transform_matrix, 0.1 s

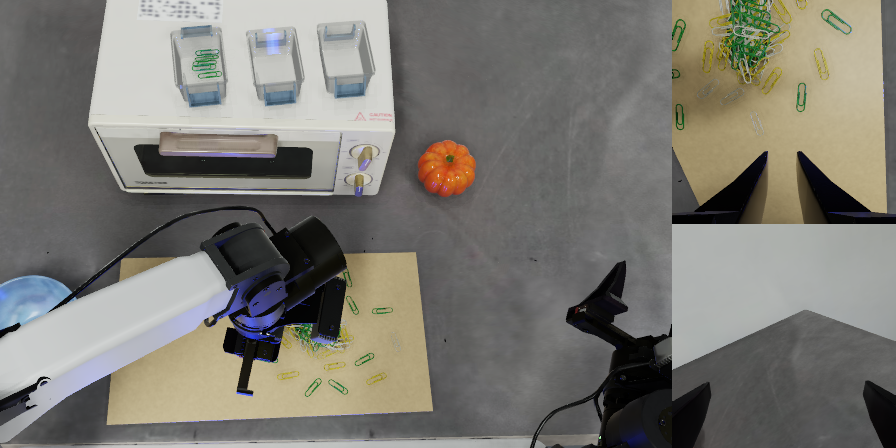R 210 -403 197, 91 -40 -7, -41 -86 -30, 88. L 198 32 96, 5 1 -100, -98 19 -5, 16. Camera -5 2 857, 41 -8 -91, -3 -100 7
right matrix: -0.056 -0.405 0.912 0.210 -0.300 -0.865 -0.403 -0.403 0.952 -0.296 -0.073 0.197; gripper: 0.088
left matrix: -0.187 -0.981 0.053 0.198 -0.982 0.188 0.014 0.032 -0.024 -0.049 -0.998 0.096; gripper: 0.016

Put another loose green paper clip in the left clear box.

right matrix: -0.056 -0.404 0.913 0.210 -0.300 -0.866 -0.401 -0.403 0.952 -0.296 -0.073 0.197
left matrix: -0.234 -0.972 -0.011 0.183 -0.972 0.234 0.024 0.026 -0.020 0.016 -1.000 0.045; gripper: 0.017
